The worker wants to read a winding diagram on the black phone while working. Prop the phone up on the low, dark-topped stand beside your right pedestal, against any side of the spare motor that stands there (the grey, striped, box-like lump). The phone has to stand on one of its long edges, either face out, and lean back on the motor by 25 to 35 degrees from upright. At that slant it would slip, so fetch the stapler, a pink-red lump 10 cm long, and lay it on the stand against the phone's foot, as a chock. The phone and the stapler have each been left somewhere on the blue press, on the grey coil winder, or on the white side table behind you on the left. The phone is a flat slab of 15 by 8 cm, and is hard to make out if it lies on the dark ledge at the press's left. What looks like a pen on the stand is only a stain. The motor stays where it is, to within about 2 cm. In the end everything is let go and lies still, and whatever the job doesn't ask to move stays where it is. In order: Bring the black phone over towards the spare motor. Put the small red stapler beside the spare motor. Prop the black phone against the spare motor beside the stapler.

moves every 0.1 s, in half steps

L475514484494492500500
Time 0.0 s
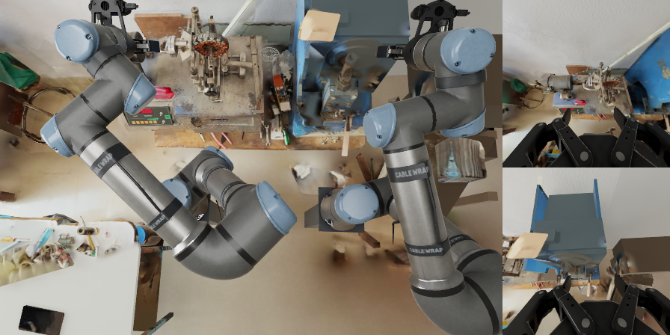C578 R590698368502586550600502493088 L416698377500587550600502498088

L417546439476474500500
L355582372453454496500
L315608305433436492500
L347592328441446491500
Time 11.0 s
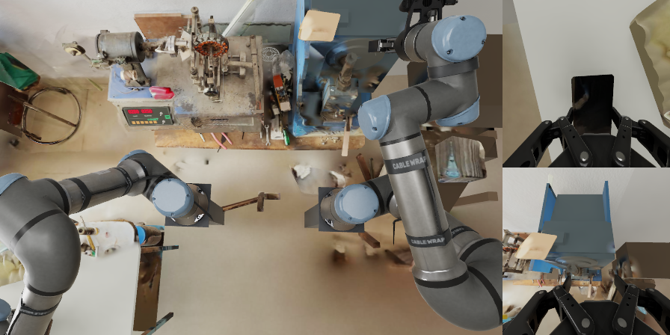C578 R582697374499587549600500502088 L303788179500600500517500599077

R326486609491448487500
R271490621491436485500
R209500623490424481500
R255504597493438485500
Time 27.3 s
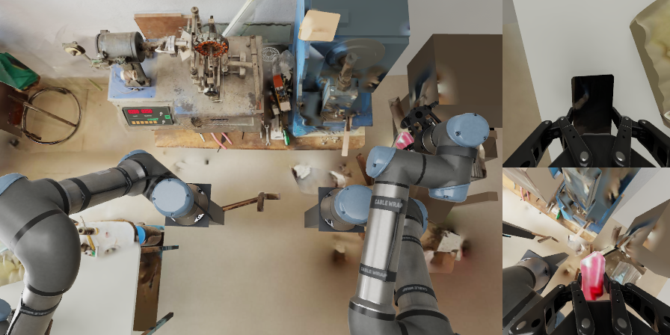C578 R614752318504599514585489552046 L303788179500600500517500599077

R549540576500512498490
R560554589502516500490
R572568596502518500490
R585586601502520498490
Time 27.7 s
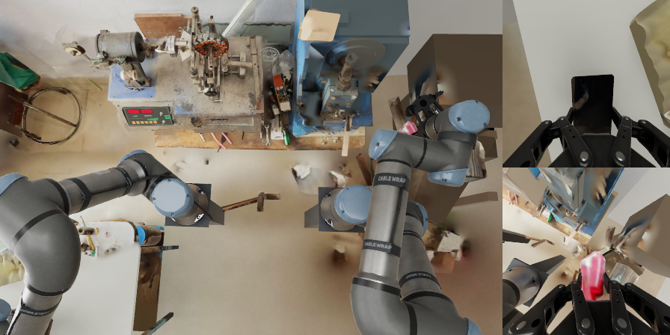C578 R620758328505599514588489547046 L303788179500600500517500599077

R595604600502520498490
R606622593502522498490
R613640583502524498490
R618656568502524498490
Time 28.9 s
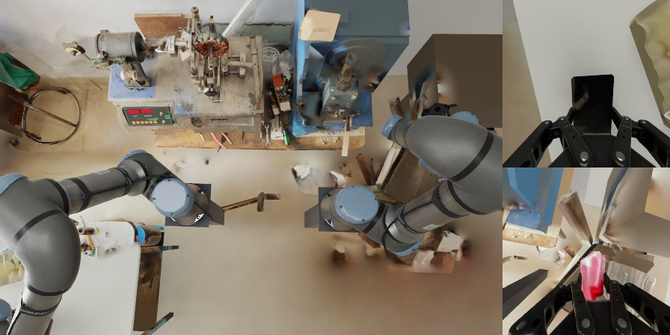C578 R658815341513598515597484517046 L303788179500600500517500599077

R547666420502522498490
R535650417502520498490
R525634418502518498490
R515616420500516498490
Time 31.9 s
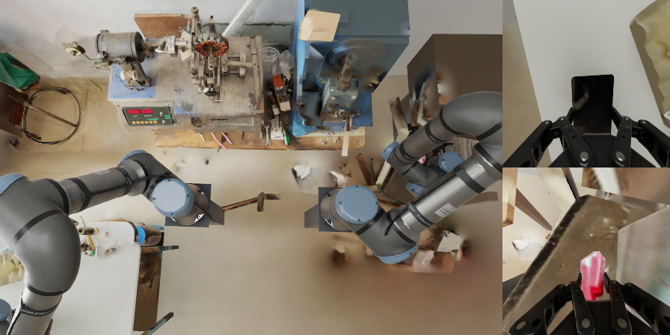C578 R672855321517598513598482503046 L303788179500600500517500599077

R500502500500498500512
R500500502500498500512
R500500502500500500512
R500500502500500500511
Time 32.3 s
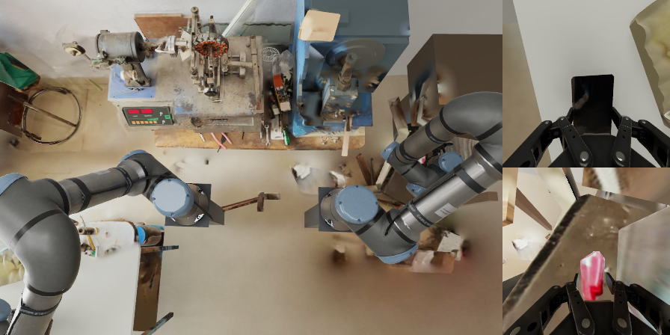C578 R672855321517598513598482503058 L303788179500600500517500599077

hold
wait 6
R498476500
R496450500
R484428501
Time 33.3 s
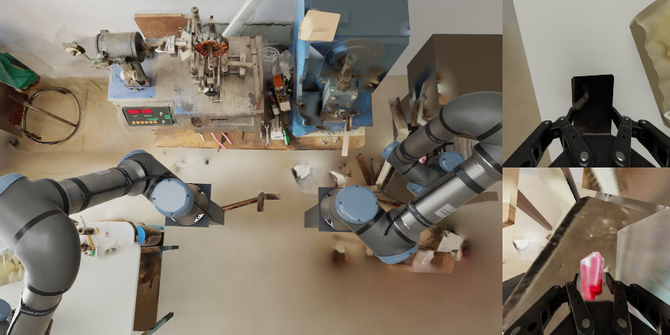C578 R672853322517598513598482503058 L303788179500600500517500599077

R474414500
R476430500
R480450500
R488472499
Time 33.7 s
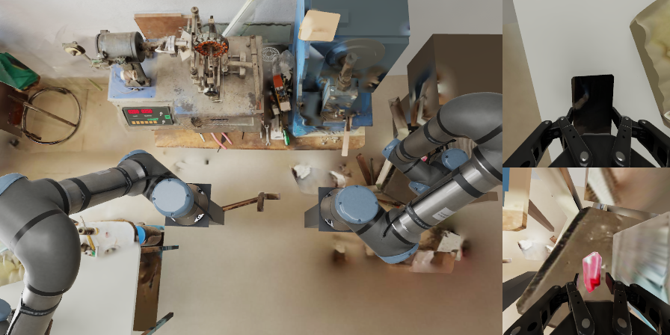C578 R670844322517598513598482503058 L303788179500600500517500599077

R494486499
R496492498
R498496498
hold
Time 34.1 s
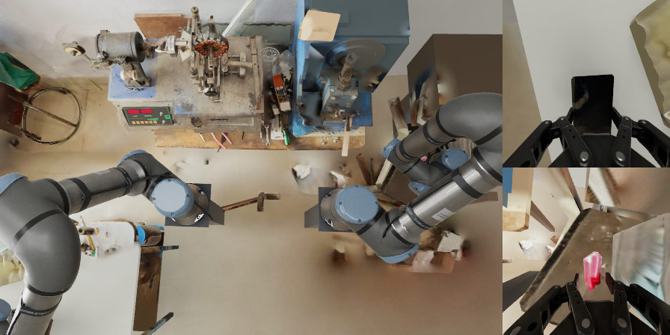C578 R669843322517598513598482503058 L303788179500600500517500599077

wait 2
L495490510498504500490
L476460544496512502490
L448416597493528507490
L421360665487546509490
L432376648489540509490
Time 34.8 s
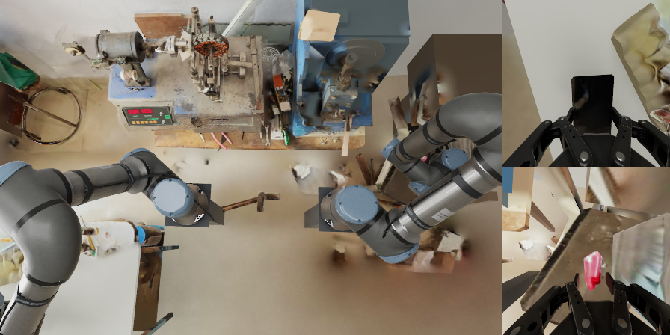C578 R669843322517598513598482503058 L298780189498600497526503596077

L425338705485554513490
L447376661489542509490
L447334727485558513490
L463370680489546511490
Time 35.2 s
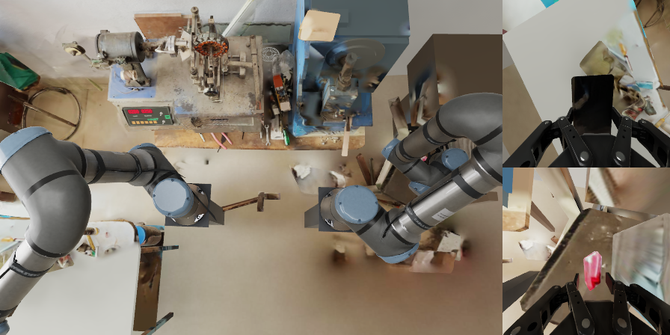C578 R669843322517598513598482503058 L290763211492599493545510589077

L473326757485564515490
L487364704489550513490
L509322778484568519490
L516364717487552515490
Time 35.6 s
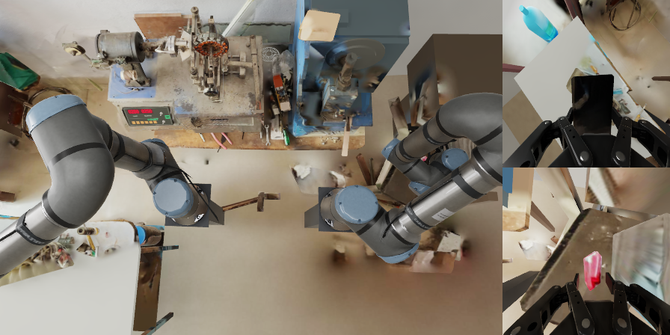C578 R669843322517598513598482503058 L287744239484598490564518575077

L550326789484572521490
L549366723487556515490
L594334783484574521490
L582374716487556517490
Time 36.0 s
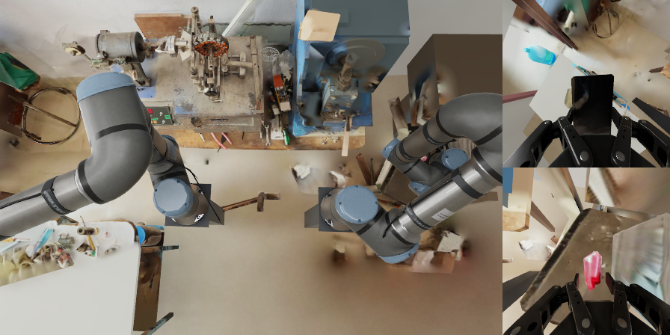C578 R669843322517598513598482503058 L293725270474596490579527554077

L635350766486574523490
L611386699490556519490
L666368735488572523490
L635400675492556519490
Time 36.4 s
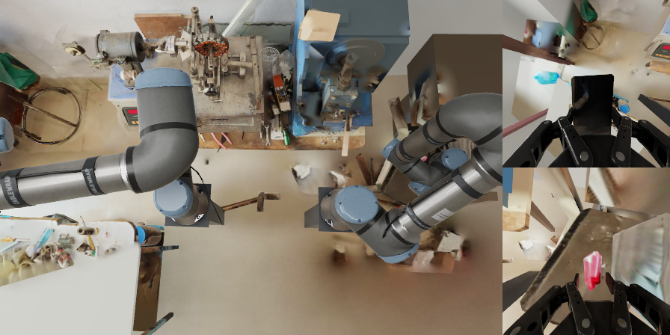C578 R669843322517598513598482503058 L307709298463593494588537530077

L687386699490570523490
L649416646492552519490
L696408658490564523490
L652434614493548517490
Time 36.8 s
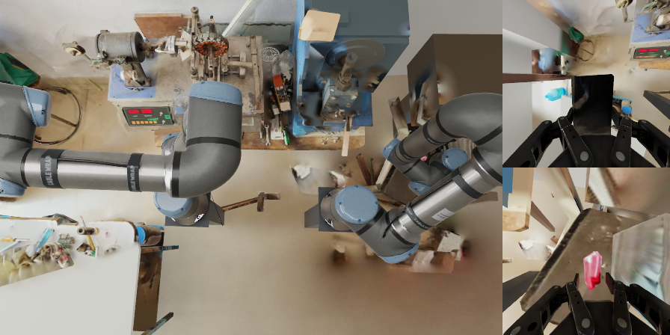C578 R669843322517598513598482503058 L327698319454589501589545505077

L691428619492558521490
L710430609492562523490
L721434598494564525490
L705444577494558525490
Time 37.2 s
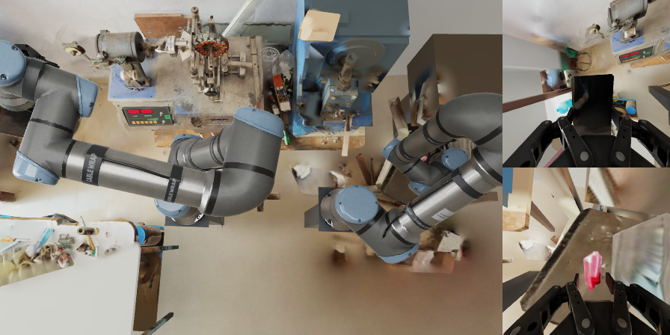C578 R669843322517598513598482503058 L351689332448585510583553482077

L663460553496546518490
L609476531497530512490
L564486517499518506490
L533494507500510504490
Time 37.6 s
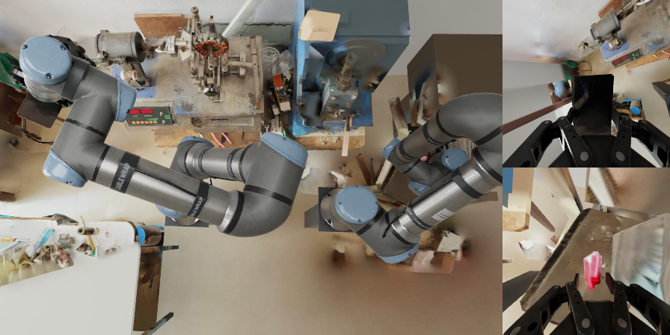C578 R669843322517598513598482503058 L366685337445582517576558470077

L516496503
L508498501
L504500500
hold
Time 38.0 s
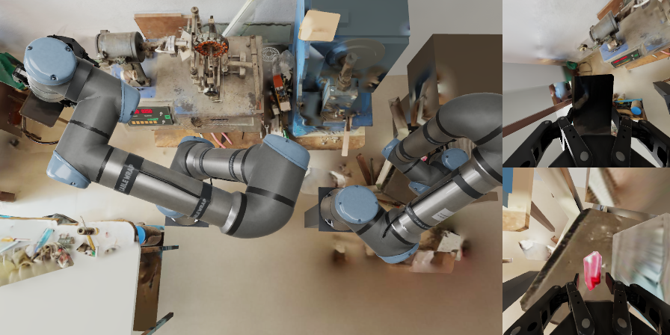C578 R669843322517598513598482503058 L368685338444581518575558469077

L502500506
L508498521502508502490
L516496547504516506490
L527494578507528509490
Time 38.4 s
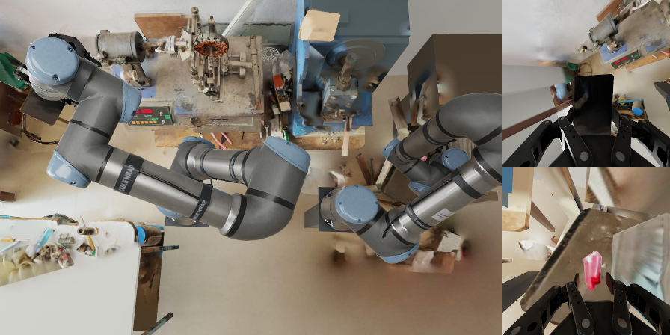C578 R669843322517598513598482503058 L369684340444580520573559467077

L543492611511540513490
L566490641515552517490
L594486667522564518490
L628482684526574520490
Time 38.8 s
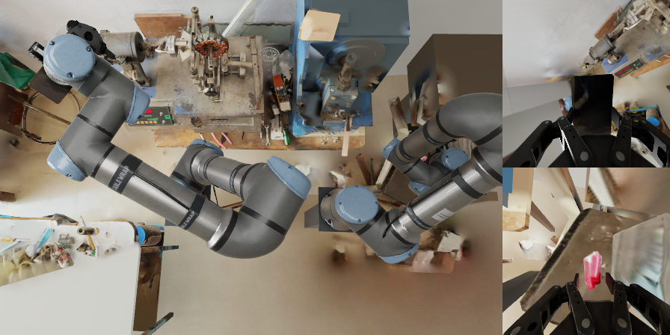C578 R669843322517598513598482503058 L376683355445575536562566457077

L667480695530582520490
L641484651523566514490
L675482648525570514490
L710480641529576514490
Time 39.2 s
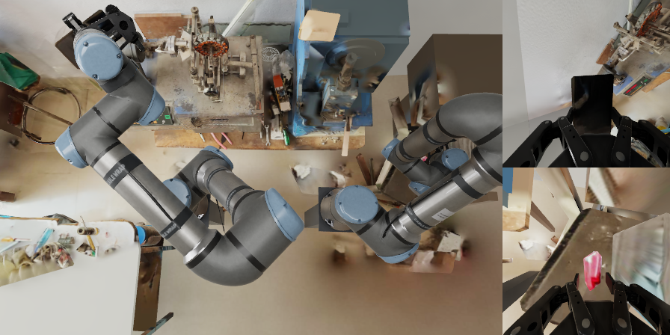C578 R669843322517598513598482503058 L394681376455566560542575449077

L676482608523562510490
L719480602529572510490
L758478587531580509490
L714482564527564508490
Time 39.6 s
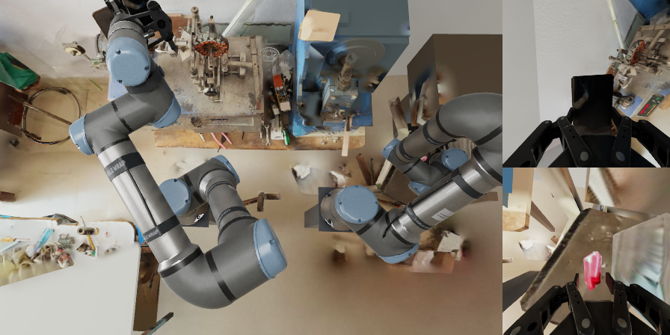C578 R669843322517598513598482503058 L419678389473556578523583448077

L755478547531574505490
L785476520533580505490
L734482509526564502490
L763480482528572502490
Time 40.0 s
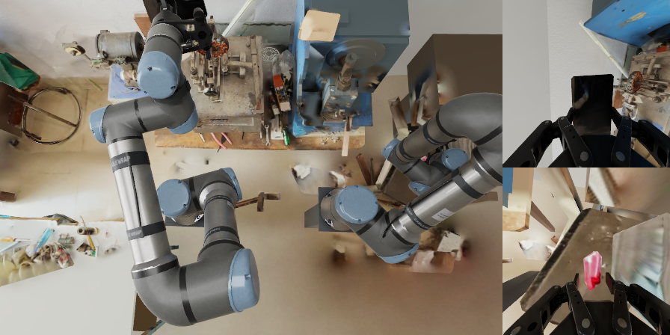C578 R669843322517598513598482503058 L450676394497545589506589455077

L779478451532576499490
L723484451524562498490
L738482424528568498490
L740482398528570496490
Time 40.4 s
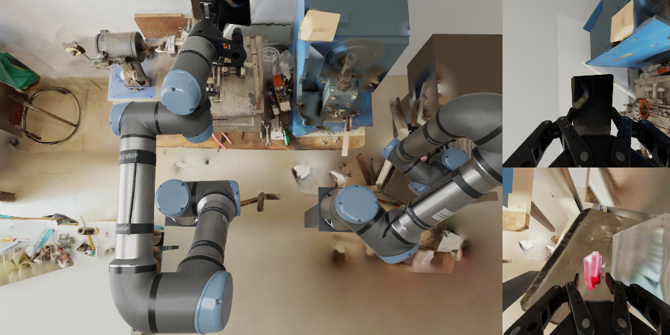C578 R669843322517598513598482503058 L479673388523535591495594465077

L689486412522556496490
L692486392522558494490
L682486376522558494490
L677486365521558492490
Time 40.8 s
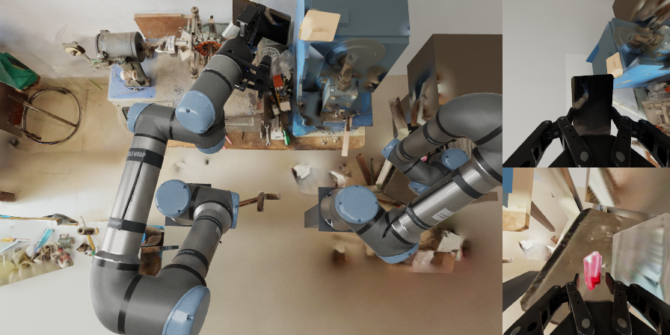C578 R669843322517598513598482503058 L503671376546525585489597477077

L661488362521554492490
L632490377517546493490
L594492404514534495490
L561496437508522497490
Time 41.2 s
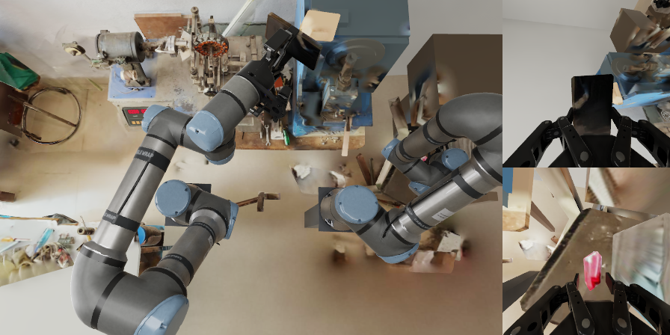C578 R669843322517598513598482503058 L520670361563518576489598486077

L533498463504512498490
L518500480502506500490
L509500491
L504500496
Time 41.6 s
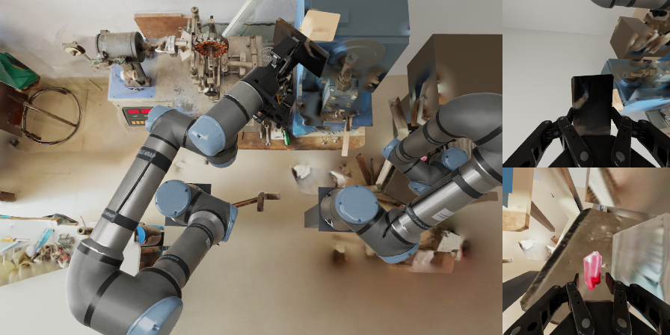C578 R669843322517598513598482503058 L523670358566516574489599488077

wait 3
L508508503
L527526514500504502490
L558558525500508506490
L597598534501510512490
